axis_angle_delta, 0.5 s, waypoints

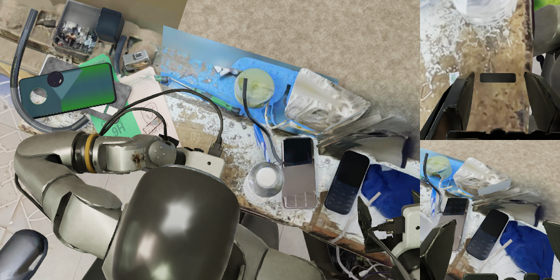R 165 -270 168, 74 34 -57, 41 -91 -2, 82. L 130 4 11, 0 -65 -76, -100 -2 1, 44. Camera 27 -23 983, 18 5 -98, 30 -96 0

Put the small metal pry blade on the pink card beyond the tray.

right position: 0.0 0.0 0.0
left position: 0.0 0.2 -0.3; rotation: 1.00 -0.04 0.02 0.7; gripper: 0.0
